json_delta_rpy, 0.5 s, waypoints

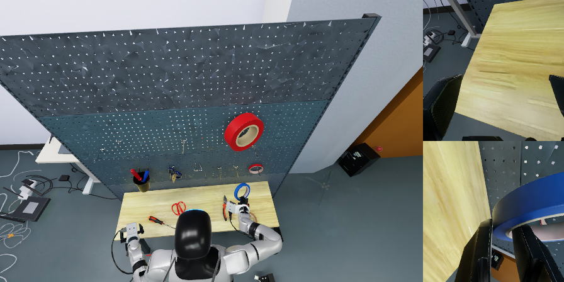R 331 -225 154, 83 -9 -55, 54 -9 84, 17. L 205 405 88, 75 46 -48, 34 -89 -31, 82. Camera -91 -58 1198, 63 0 -77, -1 -100 -1

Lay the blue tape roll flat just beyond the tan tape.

{"right": {"position": {"x": -5.6, "y": -39.7, "z": -63.0}, "rotation": {"roll": -28.3, "pitch": 22.0, "yaw": 8.3}, "grip": 0.00}, "left": {"position": {"x": 0.0, "y": 0.1, "z": 0.1}}}
